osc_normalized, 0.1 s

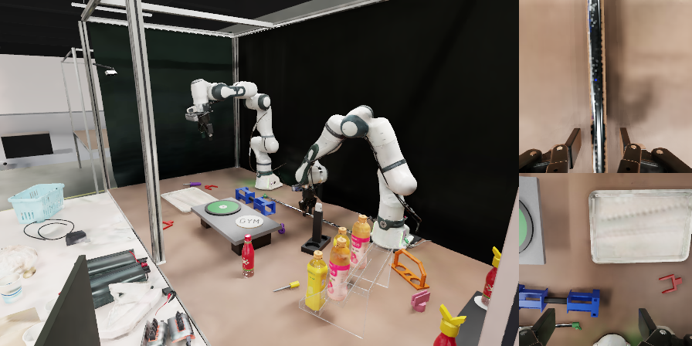R 502 -445 448, -15 -4 -99, 4 -100 3, 87. L 95 53 17, 0 0 -100, -100 -6 0, 46. Camera 1284 1222 755, -56 -78 -28, -82 58 0

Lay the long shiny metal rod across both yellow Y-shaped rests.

[0.000, 0.000, 0.000, 0.000, 0.000, 0.000, -0.99, 0.000, 0.000, 0.000, 0.000, 0.000, 0.000, -0.04]
